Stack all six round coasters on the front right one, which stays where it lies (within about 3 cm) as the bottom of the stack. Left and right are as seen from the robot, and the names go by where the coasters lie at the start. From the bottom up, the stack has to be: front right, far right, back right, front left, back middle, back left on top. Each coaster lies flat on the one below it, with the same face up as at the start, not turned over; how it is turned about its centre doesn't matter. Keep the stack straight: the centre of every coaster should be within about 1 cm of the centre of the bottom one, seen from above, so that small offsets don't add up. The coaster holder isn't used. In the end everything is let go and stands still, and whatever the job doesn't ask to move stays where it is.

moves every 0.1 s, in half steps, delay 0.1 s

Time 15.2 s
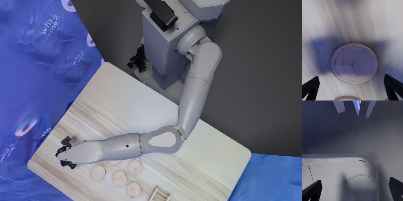C577 R467877403471592476438501578089e550780487 L409765236500600499575500567089e516713252 E500524

L503504500
hold
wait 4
L500514503
L502528504
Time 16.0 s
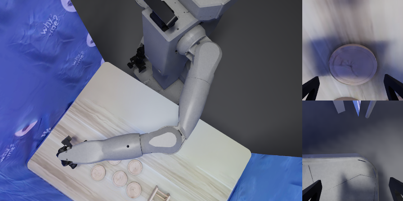C577 R467877403471592476438501578089e550780487 L409766236500600499574501567089e516714252 E500524

L502538504
L503538503
L502528501
L502520501
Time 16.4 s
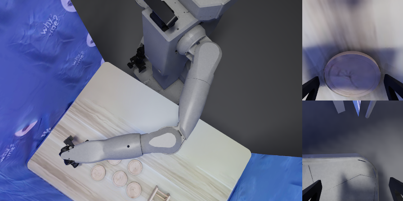C577 R467877403471592476438501578089e550780487 L409772236500600499574501567089e517716252 E500524

L500512500501500498483
L500506500501500498482
L498502499500500500491
L499502502500500500494
